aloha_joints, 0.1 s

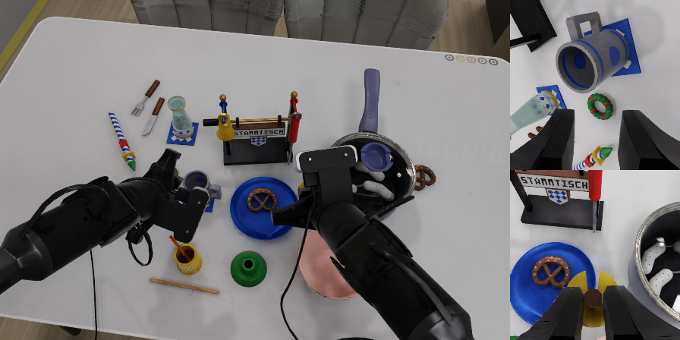R joints 33 92 -63 -27 24 36, 387 -89 166, 66 21 -72, 30 -95 -1, 11. L joints -25 95 -61 23 30 65, 384 151 115, 55 -4 -84, -79 32 -53, 27. Camera 116 -37 698, 49 7 -87, 14 -99 0
[-0.442, 1.666, -1.057, 0.406, 0.525, 1.141, 0.33, 0.575, 1.604, -1.093, -0.463, 0.422, 0.627, 0.14]

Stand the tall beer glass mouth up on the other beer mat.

[-0.373, 1.693, -1.027, 0.557, 0.354, 0.848, 0.40, 0.575, 1.604, -1.093, -0.463, 0.422, 0.627, 0.00]
